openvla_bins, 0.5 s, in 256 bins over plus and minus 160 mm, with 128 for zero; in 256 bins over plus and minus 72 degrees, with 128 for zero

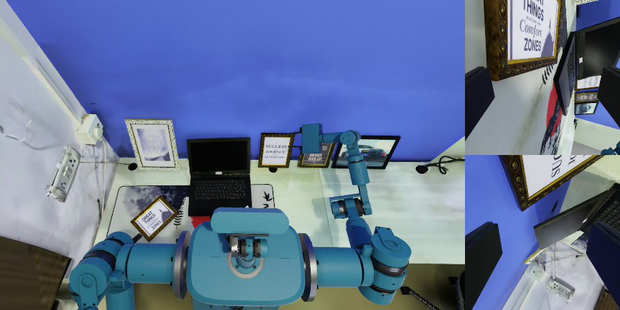R 298 -75 1271, -76 1 65, 0 100 -2, 57. L -453 418 1207, 47 -45 76, 21 -78 -59, 71. Camera 1328, 1 -53 -85

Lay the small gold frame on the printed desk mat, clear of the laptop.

128 128 128 128 128 128 204 127 123 119 128 128 128 255
